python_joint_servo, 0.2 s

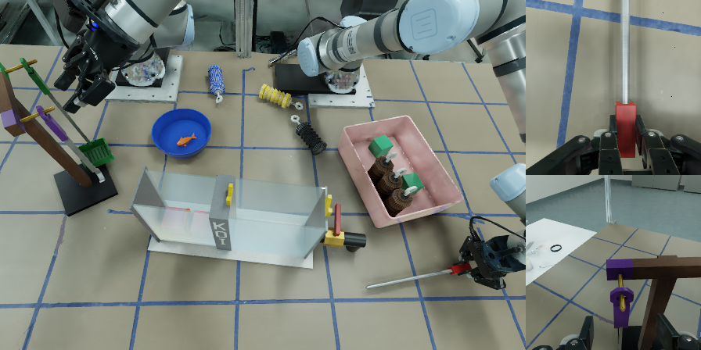R joints 105 -99 117 -134 -143 61, 471 -330 377, 44 -71 -54, -85 -52 0, 64. L joints -60 -135 -73 -65 83 -250, 718 594 34, 2 -13 -99, -99 -17 1, 20. Camera 874 6 796, -50 7 -87, 2 100 7
right.servo_j([1.832, -1.721, 2.050, -2.333, -2.504, 1.069])
right.gripper.move(0.064)
left.servo_j([-1.052, -2.358, -1.267, -1.130, 1.445, -4.359])
left.gripper.move(0.020)

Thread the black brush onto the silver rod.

right.gripper.move(0.065)
left.servo_j([-1.052, -2.333, -1.252, -1.165, 1.446, -4.358])
left.gripper.move(0.000)
